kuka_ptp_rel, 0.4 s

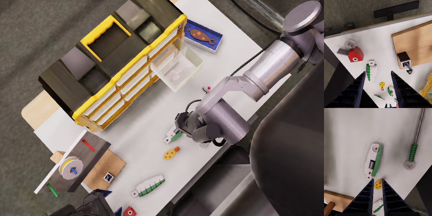R joints -40 -34 86 -105 -22 64 76, 196 -46 76, 16 11 -98, -94 -27 -19, 19. L joints -15 66 -54 -97 73 42 -14, 205 262 87, -1 -28 -96, 98 -18 5, 55. Camera 178 82 1016, 14 -14 -98, -71 -71 0

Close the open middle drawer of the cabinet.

R: PTP_REL {A1 8.00, A2 -12.43, A3 6.61, A4 -9.34, A5 33.82, A6 -9.36, A7 -6.61}
R: GRIP(17.6)
L: GRIP(55.0)
